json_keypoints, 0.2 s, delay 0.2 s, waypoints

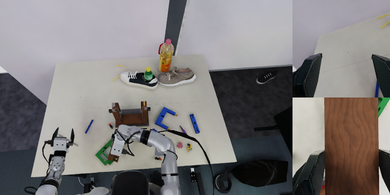R 266 90 121, -2 26 -97, 26 93 24, 56. L 302 333 237, 99 2 -11, -2 -94 -35, 59. Camera 36 -40 1035, 47 -3 -88, -5 -100 1
{"right": {"points": [268.6, 59.3, 237.1, 255.7, 54.9, 112.0, 275.7, 125.7, 130.4]}, "left": {"points": [182.7, 330.8, 250.4, 301.1, 296.1, 223.8, 302.7, 369.9, 251.1]}}

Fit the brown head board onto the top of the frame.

{"right": {"points": [261.3, 40.2, 254.8, 276.9, 52.0, 135.1, 275.8, 86.2, 143.6]}, "left": {"points": [182.0, 330.8, 250.2, 300.4, 295.2, 223.3, 302.3, 370.0, 251.3]}}
